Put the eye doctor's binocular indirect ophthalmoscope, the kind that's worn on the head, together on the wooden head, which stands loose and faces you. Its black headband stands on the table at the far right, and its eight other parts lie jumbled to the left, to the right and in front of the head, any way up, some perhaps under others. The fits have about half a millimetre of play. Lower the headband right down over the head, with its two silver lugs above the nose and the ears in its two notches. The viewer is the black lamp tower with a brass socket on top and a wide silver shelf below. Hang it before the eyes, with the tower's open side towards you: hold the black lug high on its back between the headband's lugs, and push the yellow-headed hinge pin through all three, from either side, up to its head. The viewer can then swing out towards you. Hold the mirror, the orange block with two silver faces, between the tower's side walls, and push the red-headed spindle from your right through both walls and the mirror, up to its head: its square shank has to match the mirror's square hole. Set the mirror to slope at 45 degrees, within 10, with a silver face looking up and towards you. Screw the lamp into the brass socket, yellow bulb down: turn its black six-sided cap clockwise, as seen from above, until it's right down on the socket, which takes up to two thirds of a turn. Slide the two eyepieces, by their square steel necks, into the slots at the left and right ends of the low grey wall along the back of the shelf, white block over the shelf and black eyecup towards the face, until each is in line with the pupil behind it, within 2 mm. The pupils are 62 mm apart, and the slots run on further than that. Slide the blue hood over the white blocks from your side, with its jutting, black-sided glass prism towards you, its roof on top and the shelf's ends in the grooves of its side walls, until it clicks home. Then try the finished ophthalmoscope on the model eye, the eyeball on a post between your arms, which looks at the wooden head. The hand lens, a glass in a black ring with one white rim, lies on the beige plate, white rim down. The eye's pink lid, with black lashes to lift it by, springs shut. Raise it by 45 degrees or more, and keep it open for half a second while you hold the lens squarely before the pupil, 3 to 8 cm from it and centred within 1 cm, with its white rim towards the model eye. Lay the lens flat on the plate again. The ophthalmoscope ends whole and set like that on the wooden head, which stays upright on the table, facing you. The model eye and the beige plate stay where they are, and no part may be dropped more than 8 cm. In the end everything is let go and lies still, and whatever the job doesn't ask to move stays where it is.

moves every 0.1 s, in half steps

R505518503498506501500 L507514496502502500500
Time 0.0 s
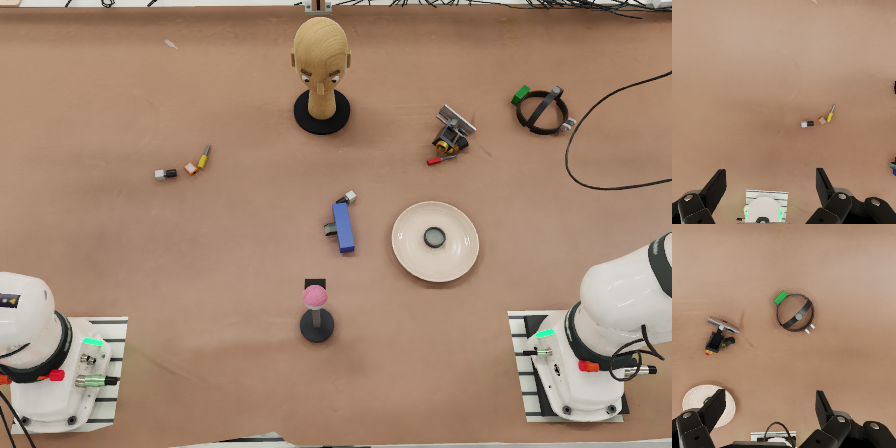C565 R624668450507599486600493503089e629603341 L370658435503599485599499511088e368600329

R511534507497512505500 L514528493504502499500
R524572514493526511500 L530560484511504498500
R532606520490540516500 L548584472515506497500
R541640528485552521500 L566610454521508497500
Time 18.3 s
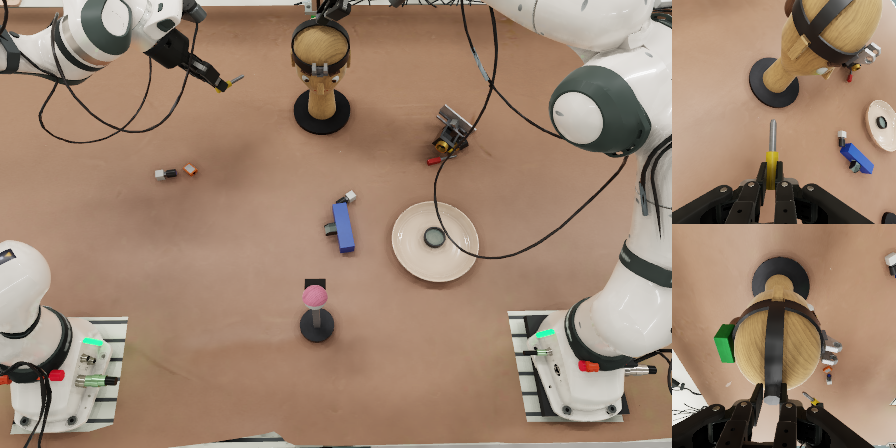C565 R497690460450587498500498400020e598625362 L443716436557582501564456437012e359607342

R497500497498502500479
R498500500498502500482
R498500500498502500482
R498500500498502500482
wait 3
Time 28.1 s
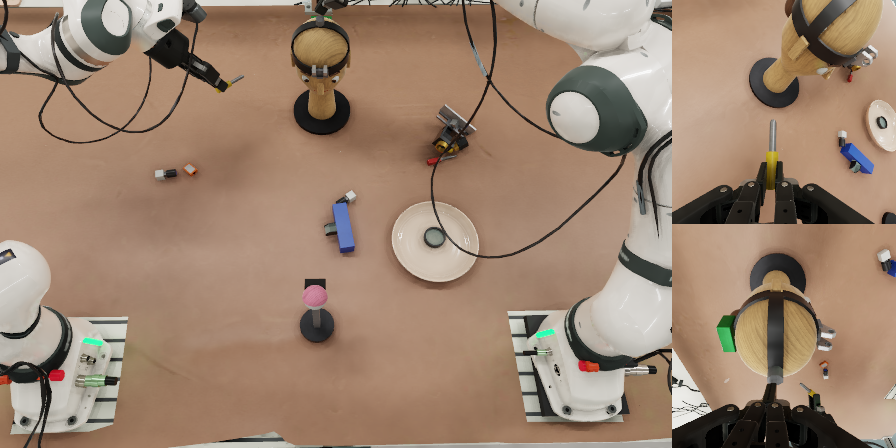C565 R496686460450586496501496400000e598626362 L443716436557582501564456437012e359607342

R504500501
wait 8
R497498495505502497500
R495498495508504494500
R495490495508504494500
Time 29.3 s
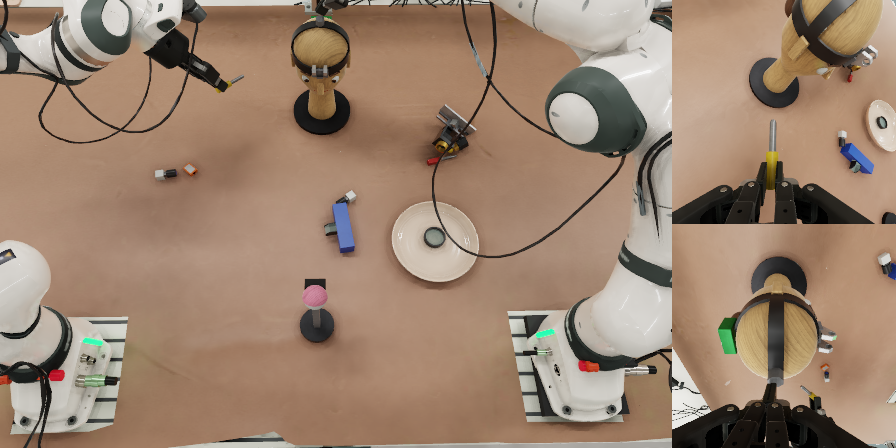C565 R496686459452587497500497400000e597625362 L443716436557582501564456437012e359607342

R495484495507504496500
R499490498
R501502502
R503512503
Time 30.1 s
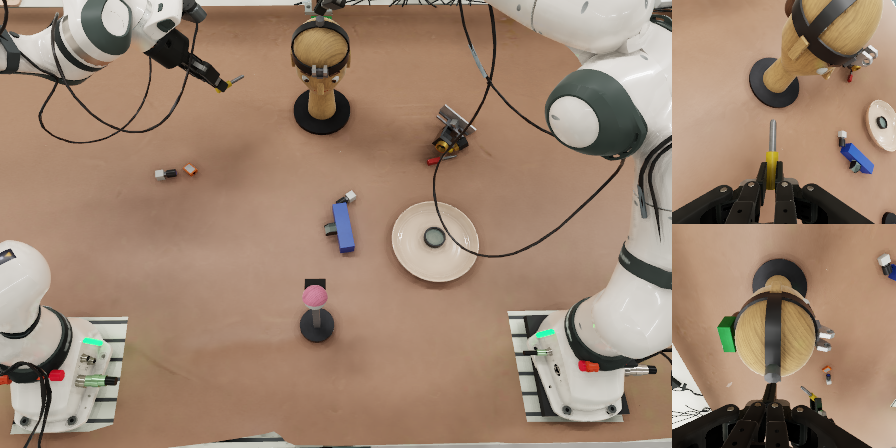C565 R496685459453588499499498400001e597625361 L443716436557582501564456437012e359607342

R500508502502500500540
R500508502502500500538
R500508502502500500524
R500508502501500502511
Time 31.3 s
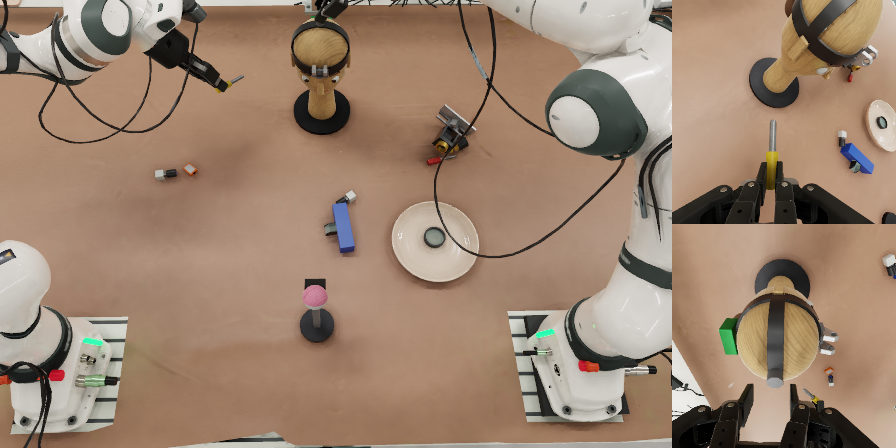C565 R496686459453588500499500400040e597625361 L443716436557582501564456437012e359607342

R499496496
R499498498
hold
hold
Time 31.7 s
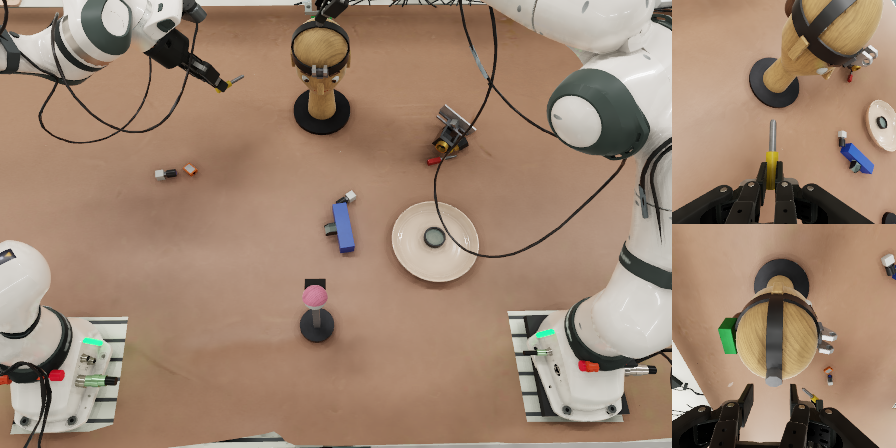C565 R496686459453588500500499400040e597624360 L443716436557582501564456437012e359607342

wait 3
R506482499
R515468499
R529448499502498500500
R543434493504494499500
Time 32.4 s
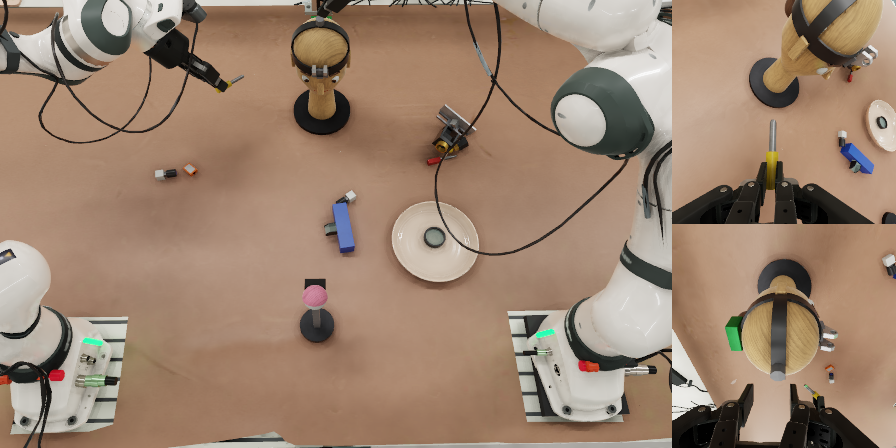C565 R497682460452588501500501400040e598623360 L443716436557582501564456437012e359607342

R549460485513476495500
R553492475525462489500
R554528469534446485500
R557550466543438481500
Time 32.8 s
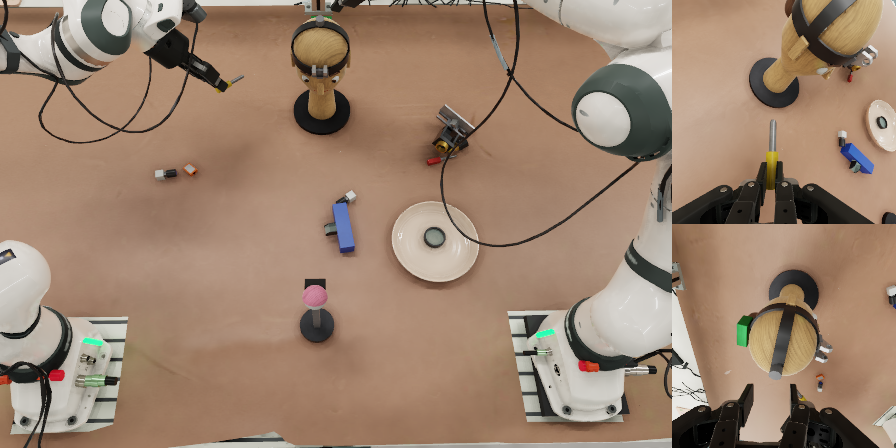C565 R504679458453588503520514403040e602617356 L443716436557582501564456437012e359607342

R563558467548434478527
R567558468549432476527
R571552469549432474525
R572548472550430472511
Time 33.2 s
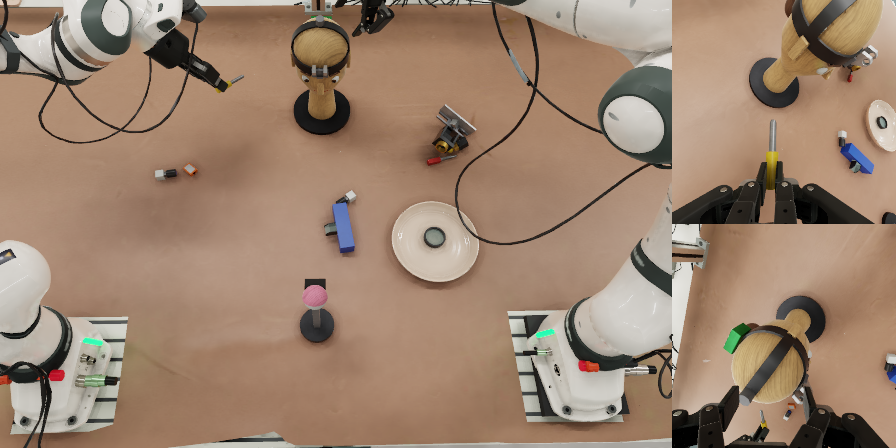C565 R511688454459591509554532422067e606612350 L443716436557582501564456437012e359607342

R572546472550430472500
R570544471548428472500
R568544473546428470500
R567542475545428467500
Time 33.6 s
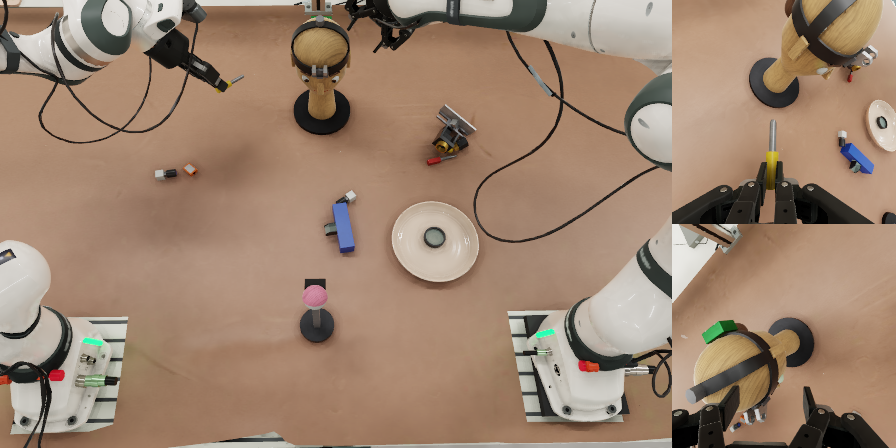C565 R518695451464592516579539452067e610608345 L443716436557582501564456437012e359607342

R567542477545428467500
R565540478543428467500
R565540478541428466500
R564538480541428464500
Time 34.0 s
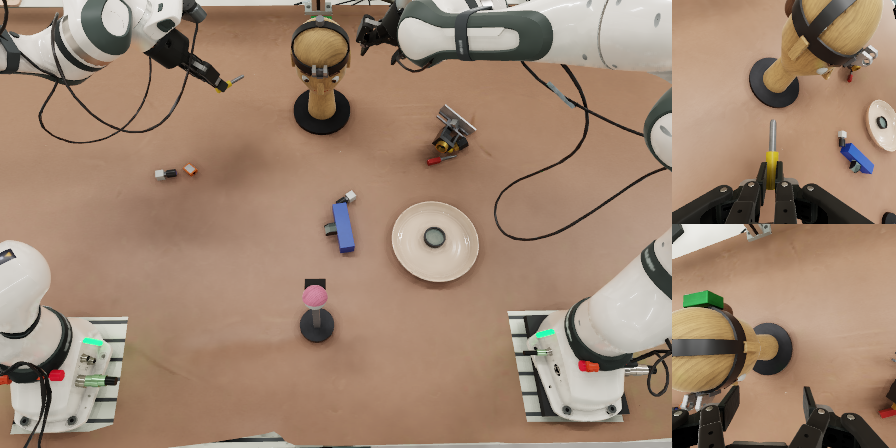C565 R528704446472593524596529499067e613604340 L443716436557582501564456437012e359607342

R564536480540428462500
R562536480538428462500
R560534479536428461500
R560534481536428461500
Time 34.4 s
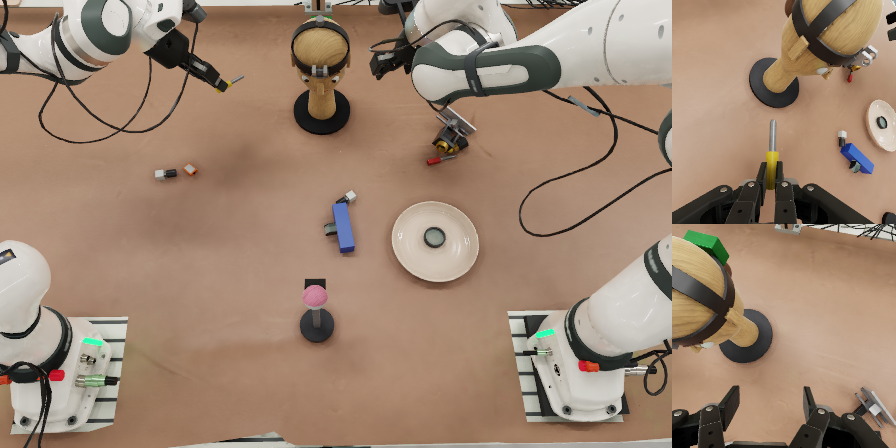C565 R536712442478593531592508539067e615603337 L443716436557582501564456437012e359607342

R559532483534428459500
R559532483532428458500
R559532485531428456500
R560530487531428456500
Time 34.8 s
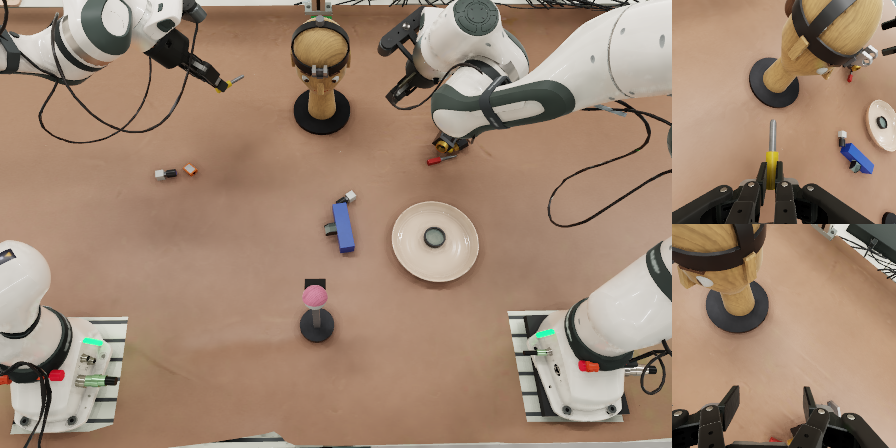C565 R542718438484591537573486567067e616602335 L443716436557582501564456437012e359607342

R562530490529430453500
R562530490529430453500
R560528491528430451500
R558528491526432451500
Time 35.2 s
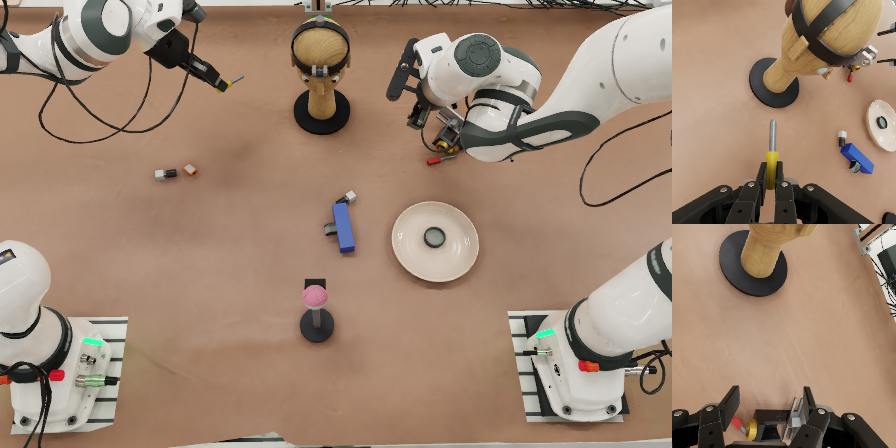C565 R552727433491589545532460586067e617601335 L443716436557582501564456437012e359607342

R557526493524432450500
R555526494524432448500
R555526494522432448500
R554528496521434445500
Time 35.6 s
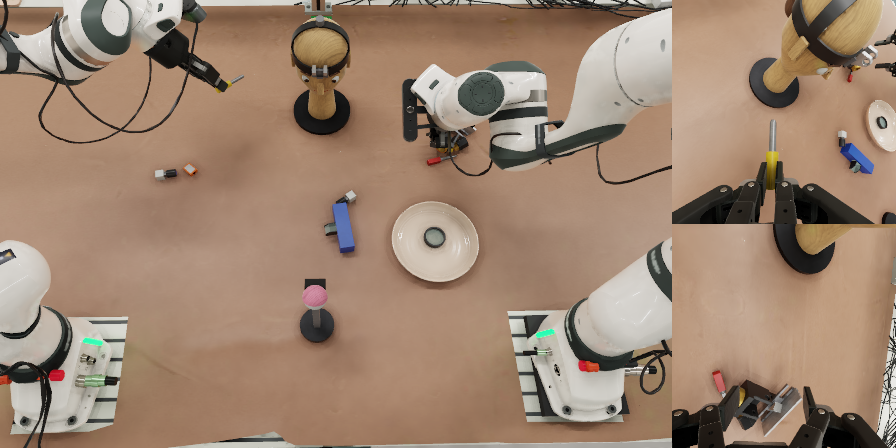C565 R560734429496586551488448585067e618601335 L443716436557582501564456437012e359607342

R556530499519436443500
R555530502522436441500
R552530506519440443500
R548530507519442443500
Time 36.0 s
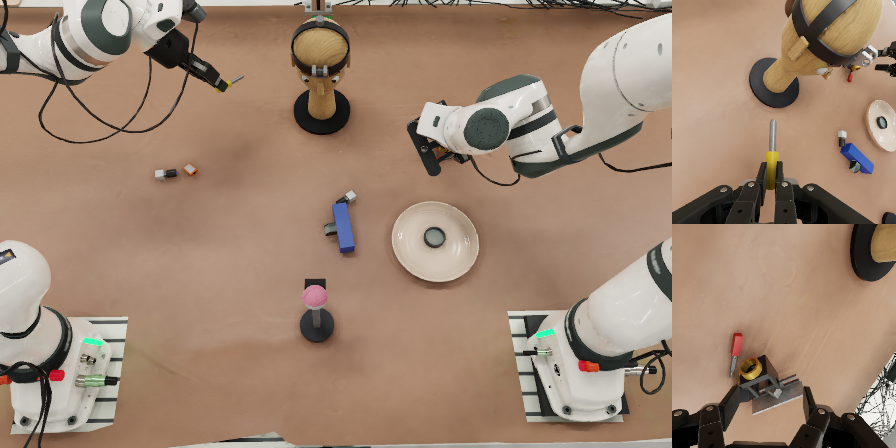C565 R567740425501583556452451573067e618601335 L443716436557582501564456437012e359607342

R539526511516450450500
R529522515514458458500
R520514521514468468500
R515508526512476474500
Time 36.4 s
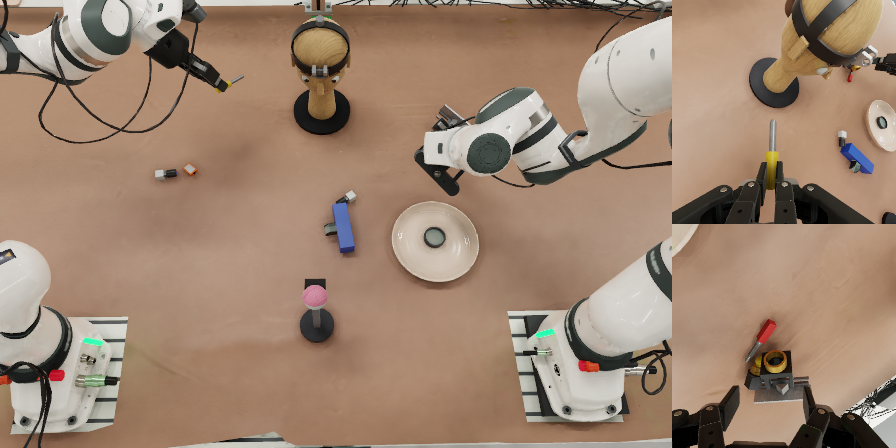C565 R573745421505579561426463555067e618602336 L443716436557582501564456437012e359607342

R508502528510484482500
R503500531511488486500
R499496533510492492500
R499496533510494494500
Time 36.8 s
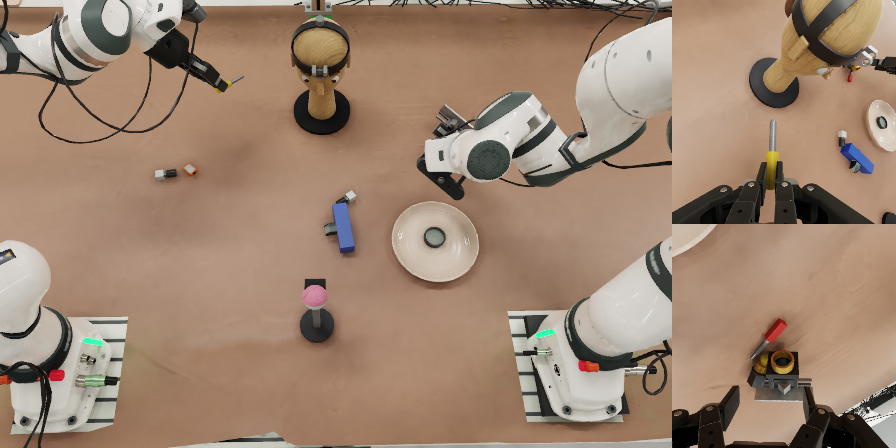C565 R575746421506579562421466551067e617602336 L443716436557582501564456437012e359607342

R497494532509496496500
R496494534509498496500
R496494534509498496500
R496494534509498498500
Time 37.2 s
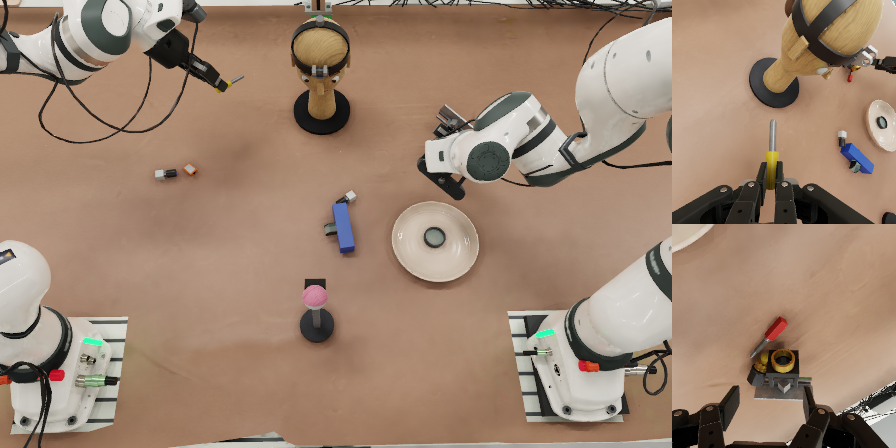C565 R575746421507578563420467550067e617602336 L443716436557582501564456437012e359607342

R495494530506498499500
R492496525
R492500517
R494502509
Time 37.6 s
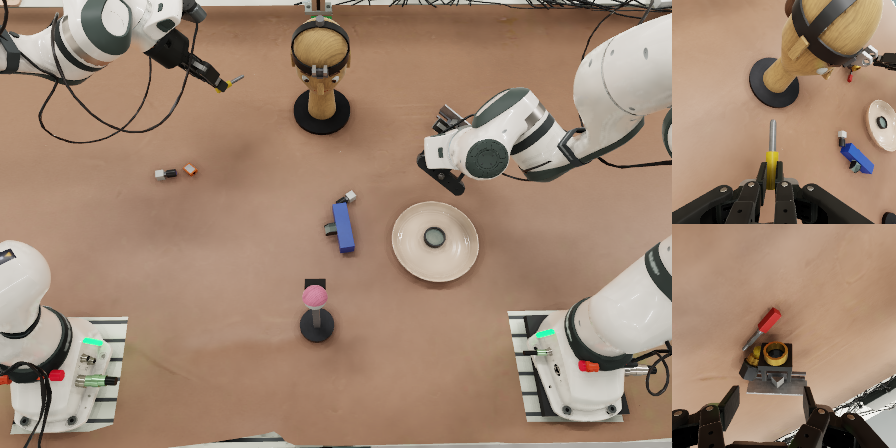C565 R575745425507576564419466548067e617602337 L443716436557582501564456437012e359607342

R495502503
hold
hold
R502498499
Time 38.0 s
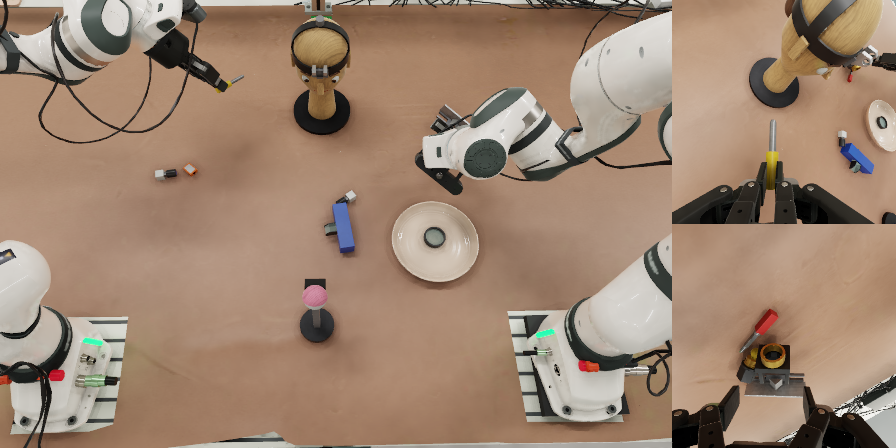C565 R574746425506576564420466549067e616603338 L443716436557582501564456437012e359607342

R503498497
R503498497
R503498497
R503498497
R503498497
R503498497
R500512502
R496524507
R495540513
R493554521
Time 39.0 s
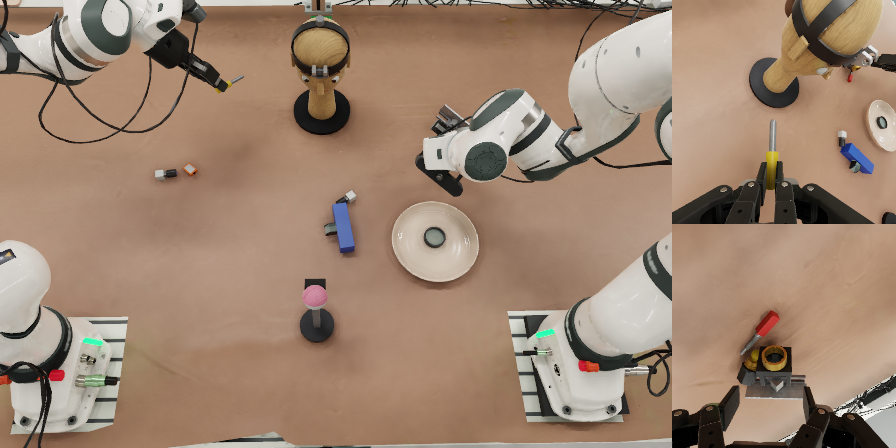C565 R574748425506576565420465548067e615604339 L443716436557582501564456437012e359607342

R492556527
R489554530
R490546533
R493540531
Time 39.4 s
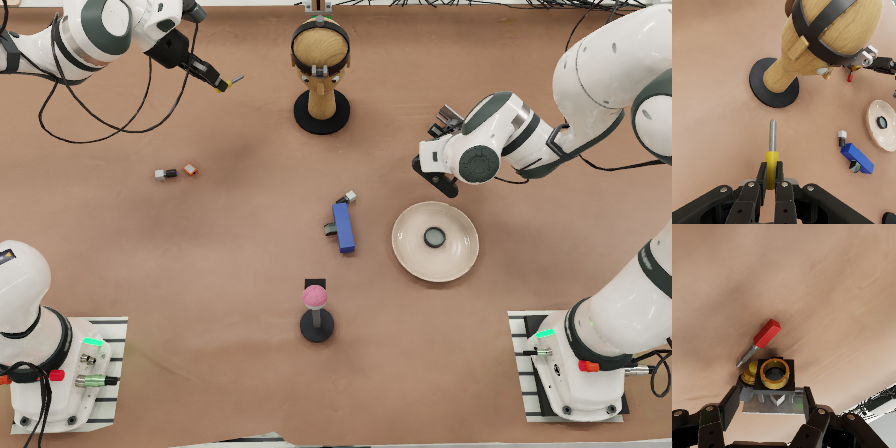C565 R574754428506576565420465548067e612607345 L443716436557582501564456437012e359607342

R496532528
R498526524
R500518518
R501514515
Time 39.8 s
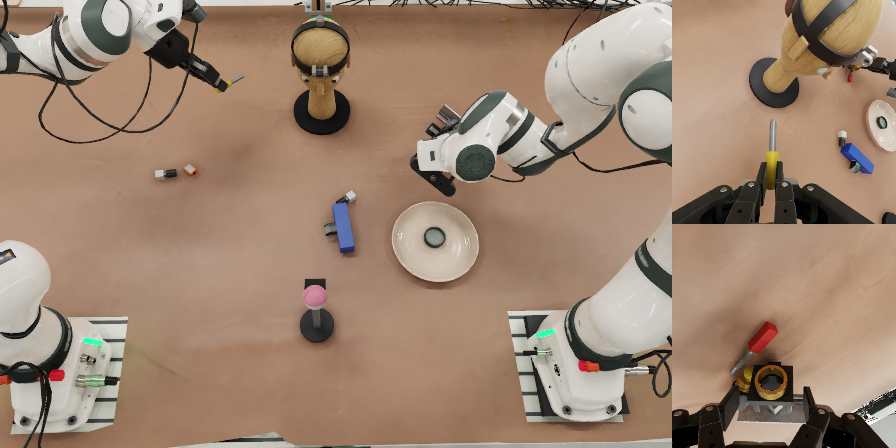C565 R573757430506576565419466548067e611609348 L443716436557582501564456437012e359607342

R502510511
R500508508
R500508508
R500508508
R501508506
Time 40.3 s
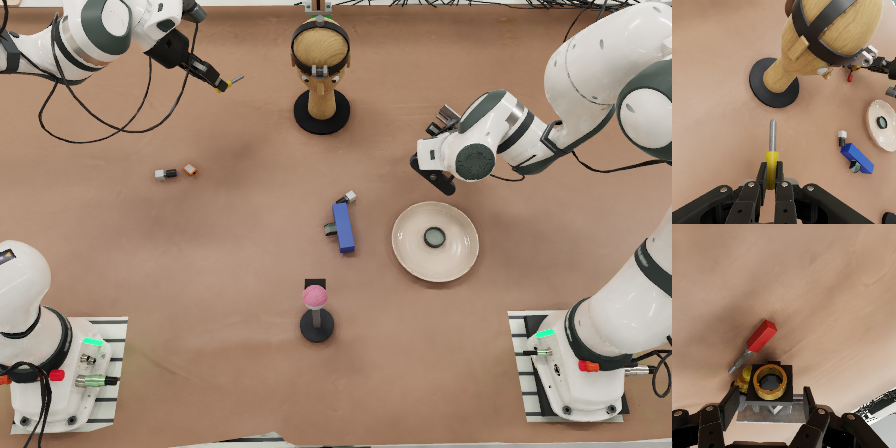C565 R573757431506576565420465548067e611609349 L443716436557582501564456437012e359607342

R499508504
R498506501
R496502499
R495500497
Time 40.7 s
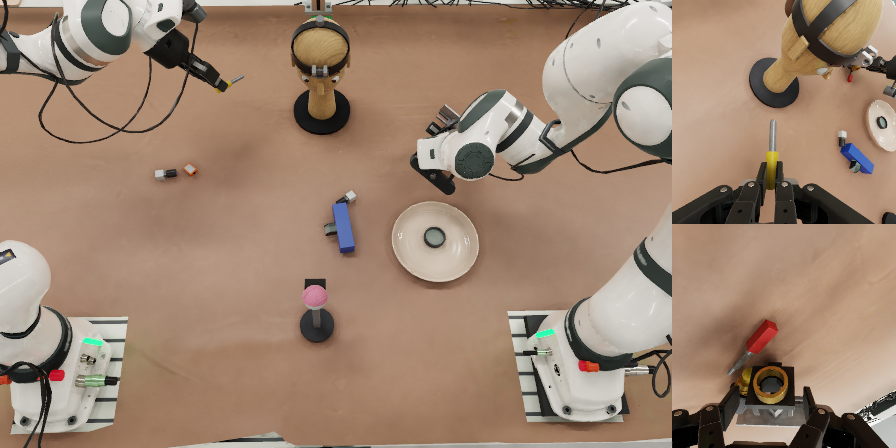C565 R574758432507576564420466549067e611610350 L443716436557582501564456437012e359607342

R497498497
R499496498
hold
hold
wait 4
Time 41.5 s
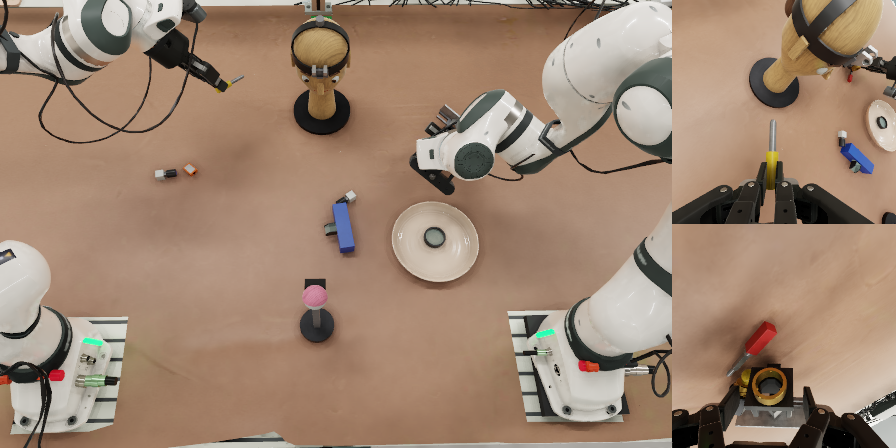C565 R573758432507576564420466549067e611610350 L443716436557582501564456437012e359607342

R500496498502500500460
R500496498502500500460
R500496498502500500460
R500498498502500500460
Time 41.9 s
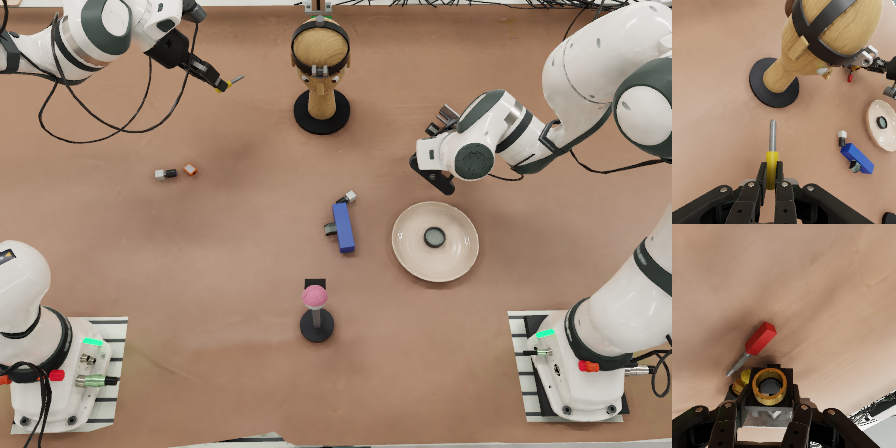C565 R573758432506576565419466548044e611610350 L443716436557582501564456437012e359607342

R500498498502502500460
R502498499502502500460
R502498499500502500460
R502498499
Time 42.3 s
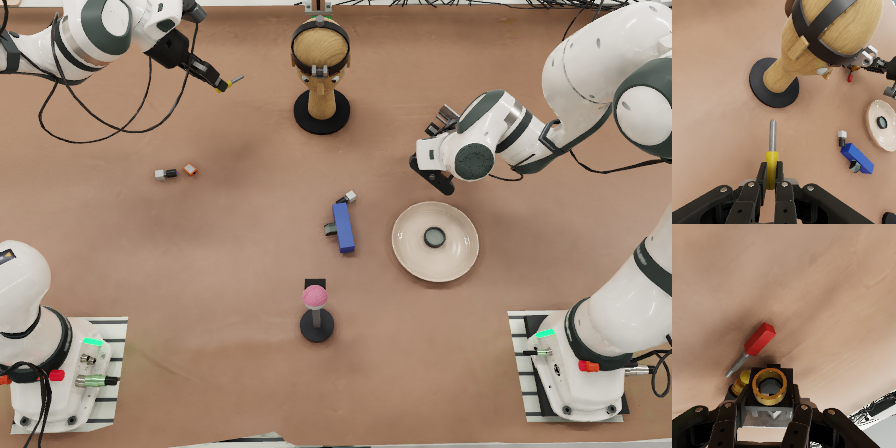C565 R573758431506576565420465548044e611610350 L443716436557582501564456437012e359607342

R502498499
R502498499
R502498499
R502480499 L512496501504508501490
R502462499 L522494503506516501490
R499430498501504502490 L546486507512534501490
R495406495501506504490 L567478511514550501490
R476398488503518515490 L594468518517568498490
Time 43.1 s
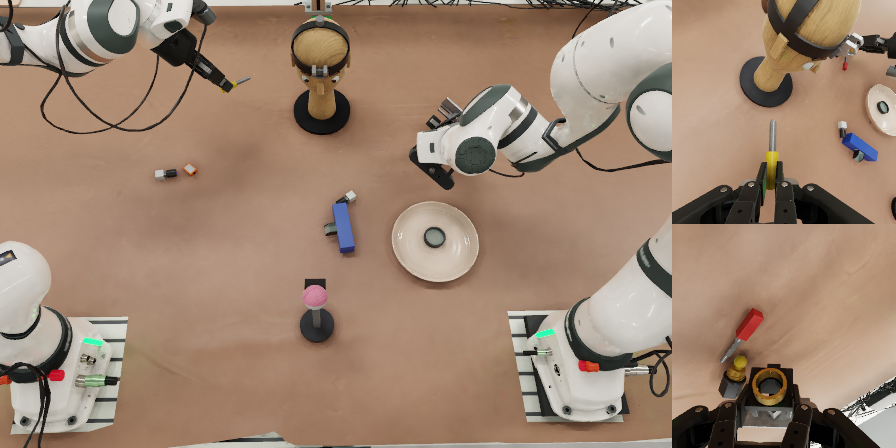C565 R572751432507575566422462551044e613607346 L448714435554584498555463425012e359608344

R459398482504528526490 L613464524517578496490
R434414476507542541490 L616468531516580491490
R418432475509550551490 L614474533514580491490
R407446476509558558490 L598484531511568490490e535582596
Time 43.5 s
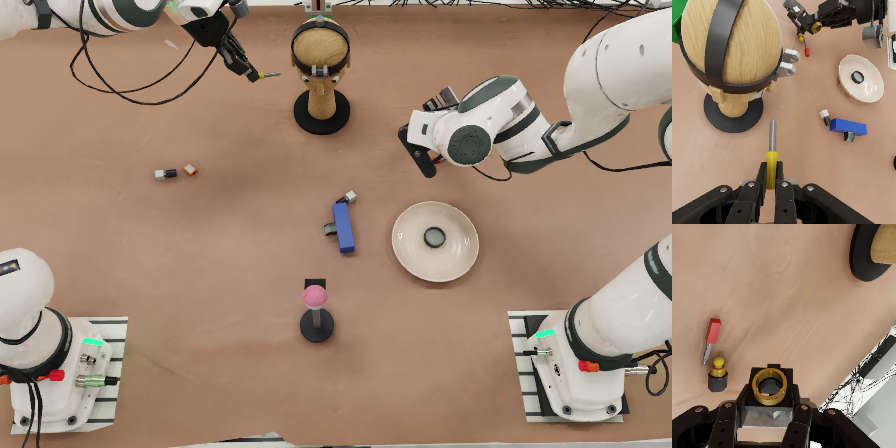C565 R563738430504574568444446563044e615603337 L464707436551585486521472406012e361615354

R405452478509562558490 L586492528508558492490e542578584
R401452483509564560490 L570502525504540493490
R396448488511564560490 L559506518503526497490
R395446492510562562490 L544508514500516498490
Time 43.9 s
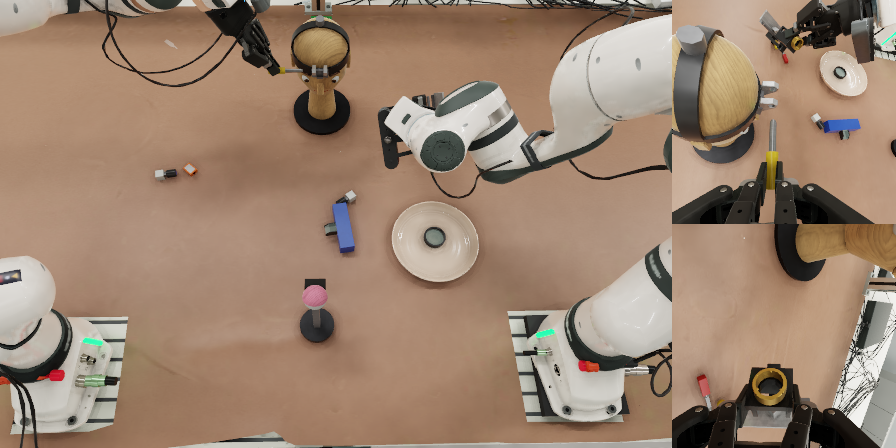C565 R550731426504571570485431571044e613602333 L474705439551583479503474403012e365622362

R395446494510562564490 L530510511500510500490
R395448494510560564490 L517512508500508502490
R395448492509560566490 L508512508500506502490
R393452492507560565490 L504512507500506502490
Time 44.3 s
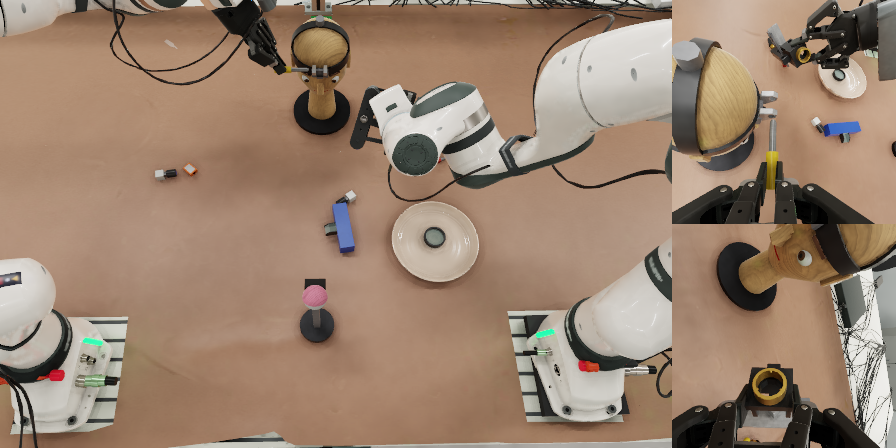C565 R536723424503568574531430564044e611602331 L476705439551583479501475403012e367623363

R391454491505560565490 L504512507
R389458491505560567490 L505514505498506501490
R387462492505558567490 L505514505498506501490
R385468492503558568490 L507512506
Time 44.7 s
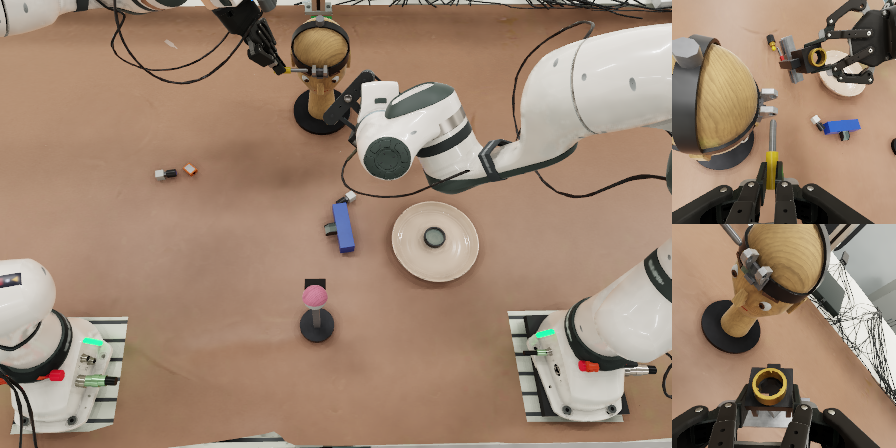C565 R523714422501564577570445545044e608602330 L476706439550583478500474403012e367624364

R383474491503556568490 L507508506
R381476493501556568490 L505504503
R381476493501556568490
R388480495500550562490
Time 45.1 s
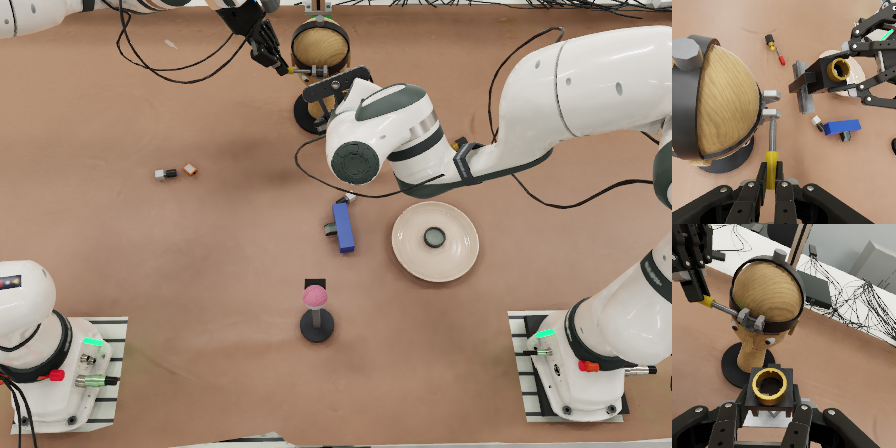C565 R511707420500561579592470523044e605603331 L477707440551583476499474404012e368626366

R397484494499546557490 L496496499
R417494514496536544490 L497496497
R432500529496528534490 L497498497
R453508544494518519490 L497498495
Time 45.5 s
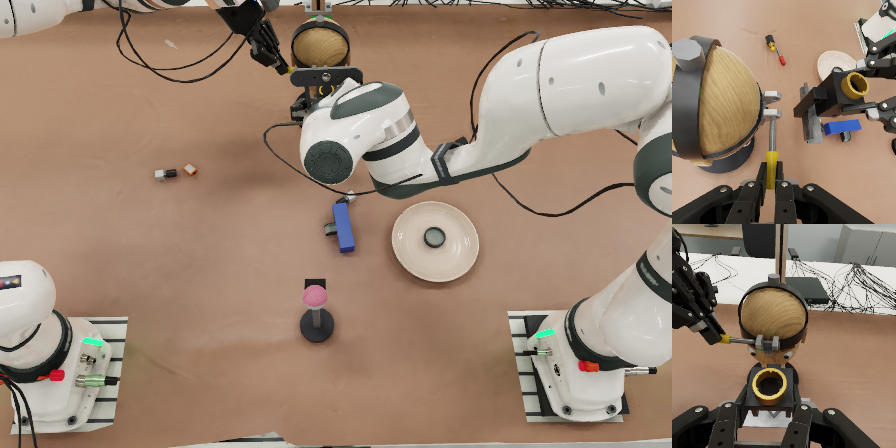C565 R500702420499559581600496504044e600606333 L477707440551583476499474404012e368626366

R465516552493512511490 L497498495
R473520545493508504490 L497498495
R479522538493506503490 L497498497
R480522526493504503490 L497498497
